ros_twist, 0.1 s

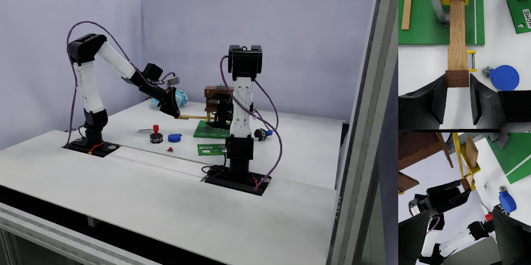R 276 -78 123, 54 77 -34, -41 -11 -91, 90. L 290 85 93, 28 -84 -46, -95 -32 0, 30. Camera -878 -591 513, 84 41 -36, 44 -90 0

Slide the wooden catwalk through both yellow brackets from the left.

right_twist: {linear: {x: 0.000, y: 0.000, z: 0.000}, angular: {x: 0.00, y: 0.00, z: 0.00}}
right_gripper: {position: 0.090}
left_twist: {linear: {x: -0.003, y: 0.001, z: -0.003}, angular: {x: 0.03, y: -0.01, z: 0.02}}
left_gripper: {position: 0.026}
